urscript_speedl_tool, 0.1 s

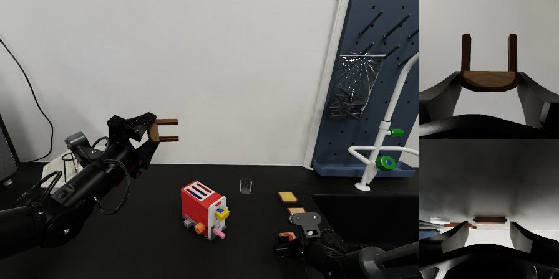R 251 510 434, -5 57 82, -100 1 -7, 64. L -125 150 402, 40 -37 84, -6 90 43, 67. Camera 531, 0 39 92, 100 0 0

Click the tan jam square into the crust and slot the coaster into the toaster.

speedl(in_tool([0.005, 0.000, 0.001, 0.00, 0.00, 0.00]), a=5) # right
rq_move(69) # right
speedl(in_tool([0.000, 0.000, 0.000, 0.00, 0.00, 0.00]), a=5) # left
rq_move(177) # left
